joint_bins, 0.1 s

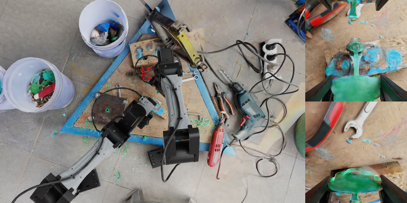R joints -12 100 73 -67 -7 48, 288 -271 82, -5 13 -99, -87 -50 -2, 60. L joints -61 107 69 -15 -1 -1, 233 -180 75, 31 -51 -80, -86 -51 -1, 57. Camera 176 -199 981, 8 -2 -100, -31 -95 0

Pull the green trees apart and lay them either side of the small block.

127 130 130 127 128 127 144 128 128 128 128 128 128 133
